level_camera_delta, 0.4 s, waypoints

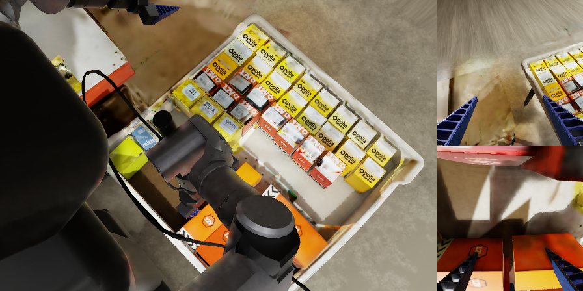R -12 1060 169, 12 99 -12, 69 0 73, 102. L -114 859 582, 74 56 37, 44 1 -90, 103. Camera 1104, 0 96 26, 100 0 0

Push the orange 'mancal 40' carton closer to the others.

R526501474497500497501
